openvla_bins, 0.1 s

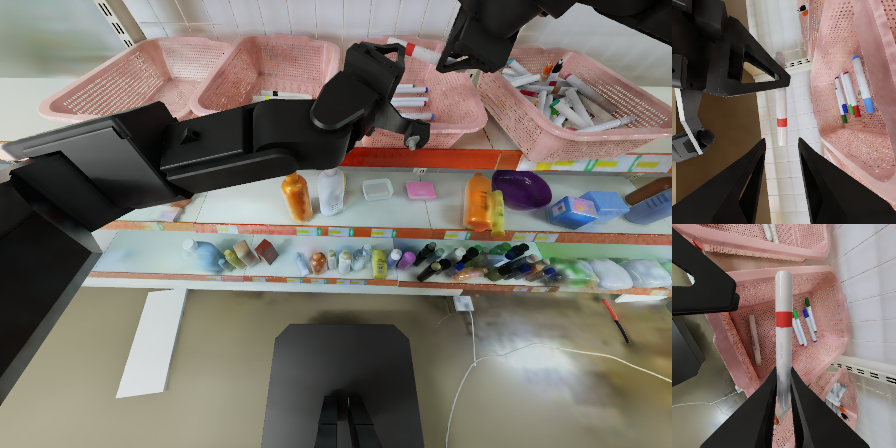R 171 -253 330, -18 -12 98, 34 -94 -5, 14. L 84 -237 317, 57 -76 31, -12 30 95, 37. Base. Camera 338, 0 -50 -87

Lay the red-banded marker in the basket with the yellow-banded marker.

127 128 128 128 128 128 0 128 127 127 128 128 128 98 128 128 128
